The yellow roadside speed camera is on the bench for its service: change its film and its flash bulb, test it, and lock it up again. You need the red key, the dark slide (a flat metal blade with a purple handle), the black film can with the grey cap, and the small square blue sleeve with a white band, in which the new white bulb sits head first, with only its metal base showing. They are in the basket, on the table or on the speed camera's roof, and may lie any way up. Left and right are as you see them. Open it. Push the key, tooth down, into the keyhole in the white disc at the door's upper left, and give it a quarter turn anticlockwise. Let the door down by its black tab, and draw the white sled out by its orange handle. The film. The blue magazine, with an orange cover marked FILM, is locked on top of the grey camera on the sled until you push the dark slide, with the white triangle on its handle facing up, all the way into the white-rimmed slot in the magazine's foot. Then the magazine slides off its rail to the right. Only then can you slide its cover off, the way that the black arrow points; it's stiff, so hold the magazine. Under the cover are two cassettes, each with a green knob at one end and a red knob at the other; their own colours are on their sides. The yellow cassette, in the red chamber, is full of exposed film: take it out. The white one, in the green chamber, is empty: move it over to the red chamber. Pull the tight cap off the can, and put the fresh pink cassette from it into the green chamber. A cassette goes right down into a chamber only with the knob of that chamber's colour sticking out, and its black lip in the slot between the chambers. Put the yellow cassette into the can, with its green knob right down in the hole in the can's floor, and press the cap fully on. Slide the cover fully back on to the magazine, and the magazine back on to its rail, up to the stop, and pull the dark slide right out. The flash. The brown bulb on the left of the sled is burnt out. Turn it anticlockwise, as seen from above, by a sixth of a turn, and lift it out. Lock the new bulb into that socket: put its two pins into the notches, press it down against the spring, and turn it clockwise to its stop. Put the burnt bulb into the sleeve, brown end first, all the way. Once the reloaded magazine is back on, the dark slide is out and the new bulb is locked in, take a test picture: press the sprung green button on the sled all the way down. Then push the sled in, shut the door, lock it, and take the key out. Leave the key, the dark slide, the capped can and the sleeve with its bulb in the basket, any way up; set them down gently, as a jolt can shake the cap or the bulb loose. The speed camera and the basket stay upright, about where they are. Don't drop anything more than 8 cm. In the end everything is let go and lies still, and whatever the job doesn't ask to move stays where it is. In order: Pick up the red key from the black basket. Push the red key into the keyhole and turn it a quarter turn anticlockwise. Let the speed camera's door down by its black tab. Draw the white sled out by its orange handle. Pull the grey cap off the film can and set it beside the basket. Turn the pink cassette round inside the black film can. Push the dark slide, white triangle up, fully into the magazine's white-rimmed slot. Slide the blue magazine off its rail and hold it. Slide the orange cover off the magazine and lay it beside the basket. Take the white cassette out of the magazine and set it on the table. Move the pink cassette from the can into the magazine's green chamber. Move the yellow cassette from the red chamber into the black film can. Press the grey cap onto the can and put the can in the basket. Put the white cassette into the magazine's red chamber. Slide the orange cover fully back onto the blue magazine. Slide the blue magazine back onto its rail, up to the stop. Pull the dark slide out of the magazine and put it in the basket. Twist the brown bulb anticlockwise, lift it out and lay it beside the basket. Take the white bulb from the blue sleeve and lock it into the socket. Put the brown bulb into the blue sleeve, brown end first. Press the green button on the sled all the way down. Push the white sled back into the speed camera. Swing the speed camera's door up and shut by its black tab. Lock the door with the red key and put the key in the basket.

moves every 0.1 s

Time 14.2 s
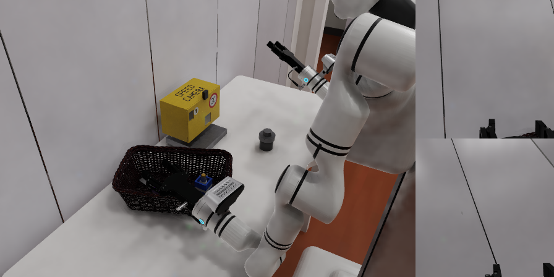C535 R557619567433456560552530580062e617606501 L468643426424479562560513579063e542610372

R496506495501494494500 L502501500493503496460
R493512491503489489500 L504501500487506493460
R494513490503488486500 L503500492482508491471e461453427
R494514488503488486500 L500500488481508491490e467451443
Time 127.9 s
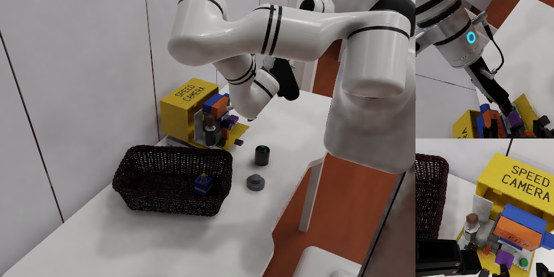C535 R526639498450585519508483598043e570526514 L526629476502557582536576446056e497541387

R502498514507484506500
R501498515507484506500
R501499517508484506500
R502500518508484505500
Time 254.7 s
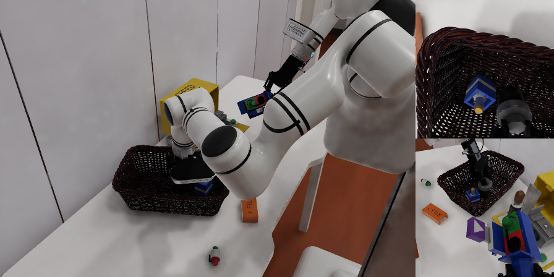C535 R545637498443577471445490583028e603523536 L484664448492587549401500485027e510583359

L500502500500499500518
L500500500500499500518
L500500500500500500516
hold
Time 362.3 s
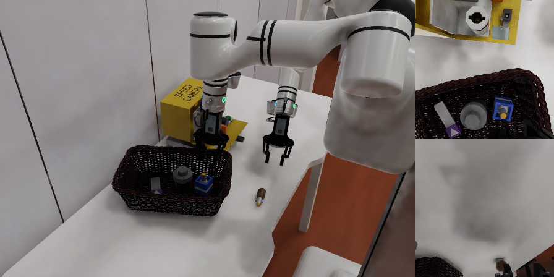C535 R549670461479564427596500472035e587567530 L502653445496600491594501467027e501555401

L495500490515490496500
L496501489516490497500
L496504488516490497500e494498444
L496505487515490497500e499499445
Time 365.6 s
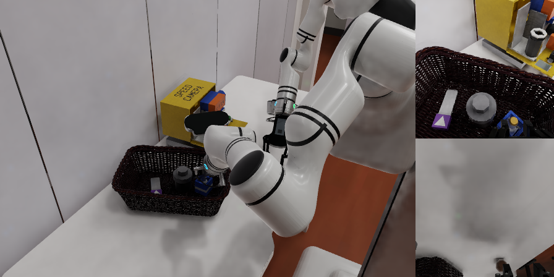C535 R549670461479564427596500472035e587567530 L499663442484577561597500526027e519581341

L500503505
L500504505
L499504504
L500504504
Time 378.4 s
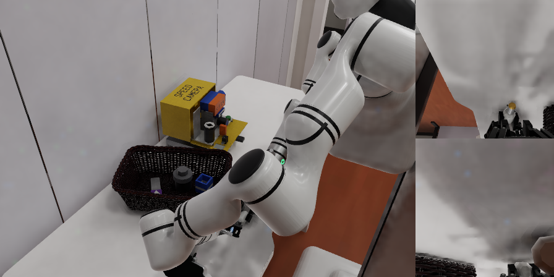C535 R523679417451553431582500442022e590598503 L516670406540564565415501552025e519580341

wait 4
R500490500501499500490 L514494497500502496500
R500480500 L528488495499504493500
R498476503 L534487493498505491500
R500477506507495503490 L532492488497497496500
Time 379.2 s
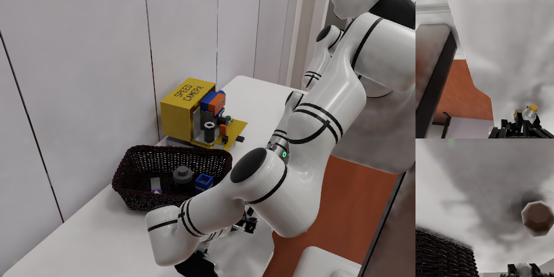C535 R524671416452554431583501444022e589594508 L527666405548561563417508555025e521577338

R501476506513491506490 L532497485496490500500
R499483505509493505490 L520501485496492500500
R500485506509493504490 L506505488496490503500
R502480506513491506490 L503507492496485507500
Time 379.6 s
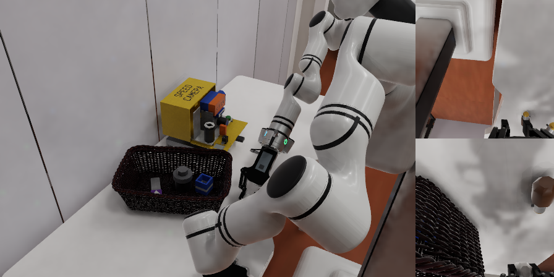C535 R524665418456560434587513453022e585588513 L533665402539564566411508545025e529572328

R501474505514489507490 L506511500496483507500
R499476508515489508490 L503514512497483507500
R498479508513490507490 L500510526500490504500
R499482506511491505490 L500507532501497501500
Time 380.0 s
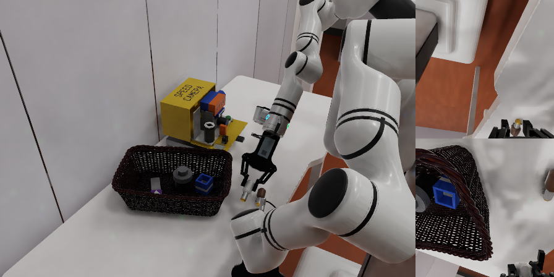C535 R525654420459569440591530472022e574573515 L535670408520568570403502525025e539572323

R499484507510492505490 L496504537503500502500
R499484506510492505490 L497503537504502501500
R499485508510492505490 L498502537503504499500
R498485507510492506490 L496502537503504499500
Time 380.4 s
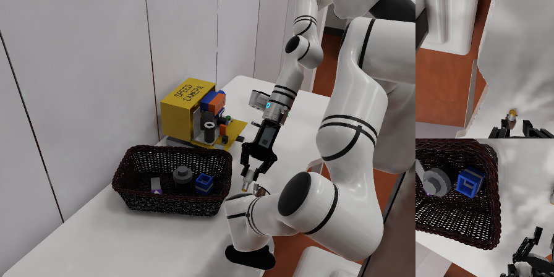C535 R525649422461573444591538485022e568561513 L534671421521566572404501527025e533578328

R498482509512491507490 L498500523503503500500
R498479510513489508490 L500500508
R496478513514488508490
R495479514514488508490
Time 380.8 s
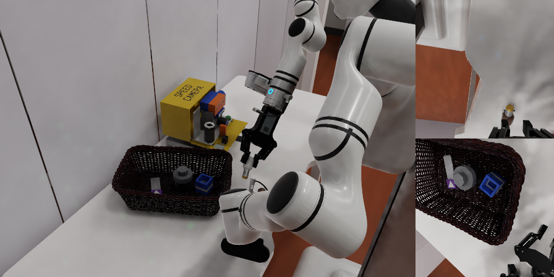C535 R525641427461579453587548509022e563543508 L533672427523564574404500529025e531580332

R494479514513487508490
R494480515513487508490
R492480516513488508490
R492480516513488508490
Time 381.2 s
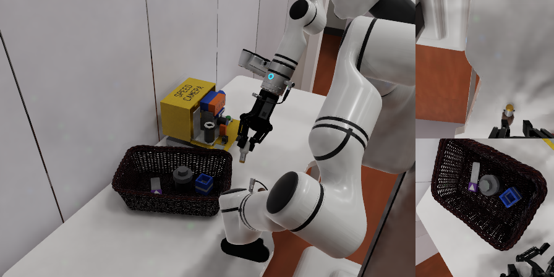C535 R523633434460583462578553534022e563525501 L533671427523564574404500530025e531580332

R491482519513487507490
R490483520513487507490
R487483521512487507490
R486485523512487507490
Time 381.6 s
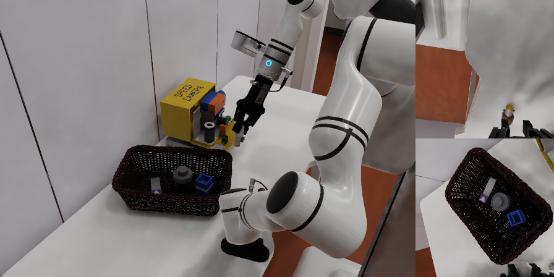C535 R520629442459586469566551555022e567513494 L533671427523564574404500530025e531580332

R485487525512487507490
R486489525512487506490
R486492525512486506490
R486493524512486507490
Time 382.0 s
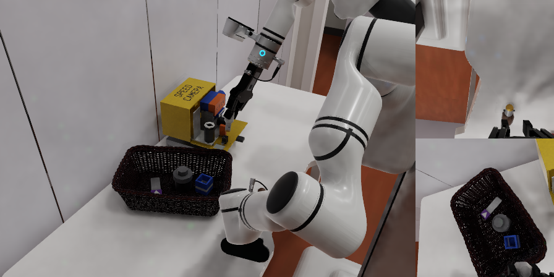C535 R514625455456587477547544577022e571506489 L533671427523564574404500530025e531580332

R487496524511486507490
R488497524511486507490
R489501526510486506490
R489502525510486506490
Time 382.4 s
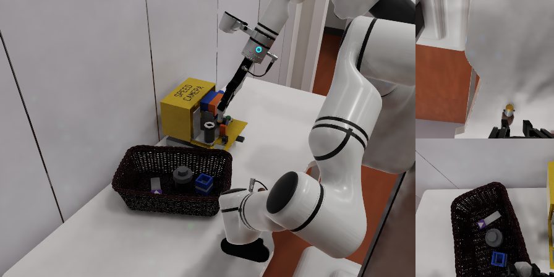C535 R509624463453586481527535590022e571506492 L533671427523564574404500530025e531580332

R490504525510486505490
R491505524510485505490
R492507524509485505490
R492509523509486504490
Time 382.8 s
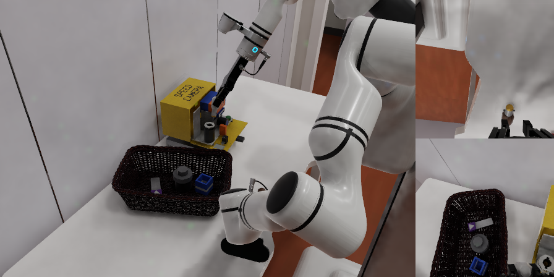C535 R506627473450585483504522597022e571510499 L533671427523564574404500530025e531580332

R492510521509485504490
R494512521510484504490
R496513519508486502490
R496511515507488502490
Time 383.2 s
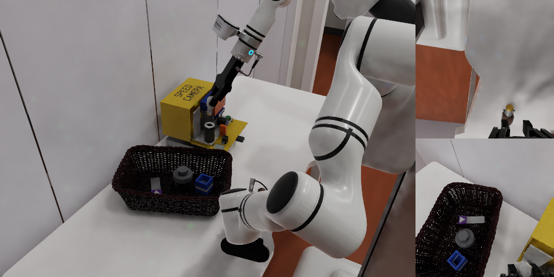C535 R502631482449584483479507598022e571515506 L533671427523564574404500530025e531580332

R497509511506490501490
R499509506503494500490
R499509504502497501490
R501509502501498500490
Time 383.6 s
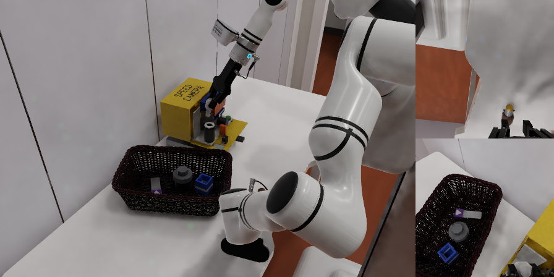C535 R502635485449585483471502596022e570519509 L533671427523564574404500530025e531580332

R499507501501498500490
R498506502501497500490
R500506501501497500490
R500506502501498500490
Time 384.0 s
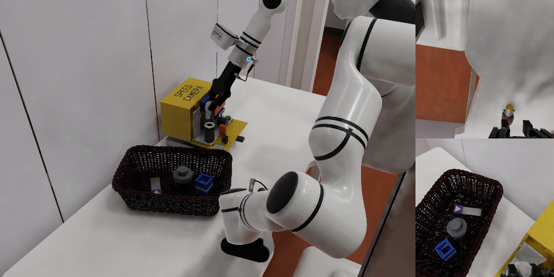C535 R501638486450585483468500595022e569521510 L533671427523564574404500530025e531580332

R499504500
hold
hold
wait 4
R500502500
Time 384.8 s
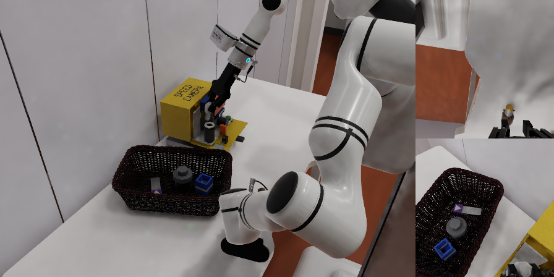C535 R501638486450585483467500595022e569522510 L533671427523564574404500530025e531580332

R500505500
R500505500
R500505500501500501490
R499506500
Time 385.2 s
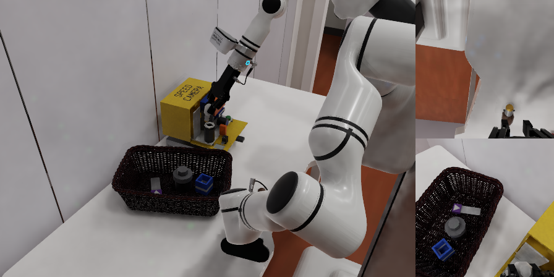C535 R501640486449585483467499595022e568524510 L533671427523564574404500530025e531580332

R501507500
R501506501
R499504501
R500504500
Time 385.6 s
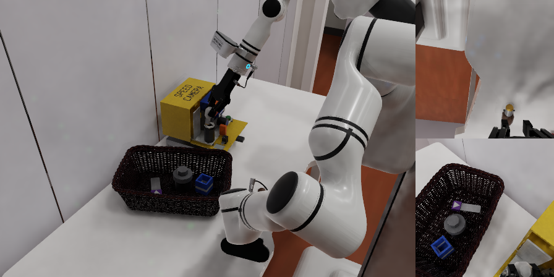C535 R501643486450585483467499594022e568526510 L533671427523564574404500530025e531580332

R500503500
R500503500
R499503500
R500504500
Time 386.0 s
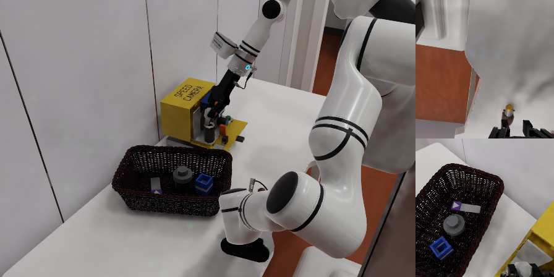C535 R500643486449584484467499595022e567526511 L533671427523564574404500530025e531580332

R500500500
R500500500
hold
hold
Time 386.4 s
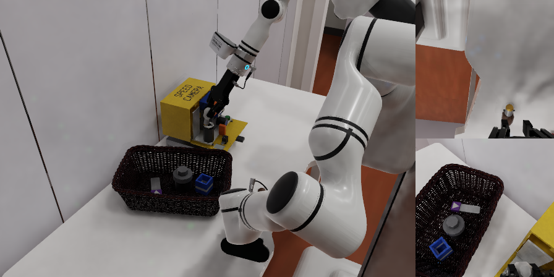C535 R500643486449585483467499594022e567526510 L533671427523564574404500530025e531580332

hold
hold
R501496500
R501491500
R499487500
